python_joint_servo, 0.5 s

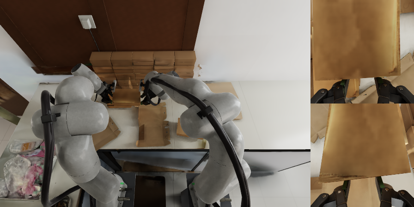R joints 29 22 -1 -116 65 141 -111, 537 115 151, 1 66 -75, 100 1 2, 52. L joints -31 10 43 -127 -34 128 126, 535 321 167, 5 -34 -94, -100 -2 -5, 51. Camera -110 -6 1099, 55 2 -84, 1 -100 -2
right.servo_j([0.507, 0.378, -0.015, -2.021, 1.132, 2.453, -1.945])
right.gripper.move(0.052)
left.servo_j([-0.536, 0.170, 0.747, -2.209, -0.599, 2.227, 2.193])
left.gripper.move(0.051)

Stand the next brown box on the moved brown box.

right.servo_j([0.431, 0.035, -0.061, -2.461, 1.235, 2.447, -2.134])
right.gripper.move(0.051)
left.servo_j([-0.667, -0.101, 0.587, -2.500, -0.529, 2.406, 1.985])
